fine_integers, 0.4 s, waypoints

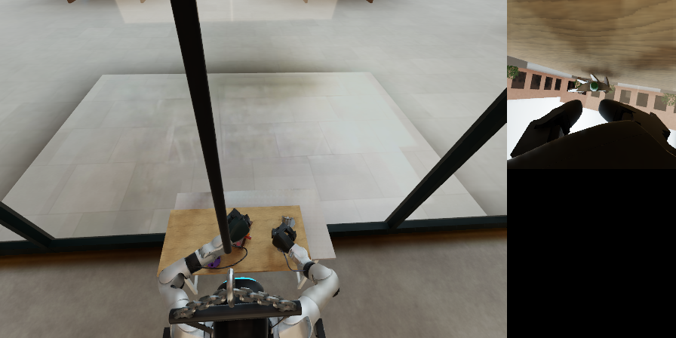R 389 -194 125, 85 -36 -39, 32 93 -17, 20, tips -25 65 124, -25 92 122, -58 39 54. L 388 28 248, 90 24 -37, 27 -96 1, 8, tips 12 74 122, 10 84 121, 46 35 50. Camera -75 -17 1056, 66 -4 -75, -5 -100 1
38852,-19437,12461,2149,19834,-3798,1970,-2506,6530,12404,-2526,9188,12192,-5773,3881,5351,38795,2774,24827,-24695,-3464,-16742,820,1172,7408,12229,1024,8401,12095,4638,3498,5035

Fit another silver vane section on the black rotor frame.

38907,-19423,10946,2130,19842,-3792,2603,-2505,6534,12403,-2499,9103,12167,-5772,3881,5349,38830,2805,24727,-24706,-3464,-16703,2562,1223,7090,12338,1082,8580,12168,4638,3498,5034
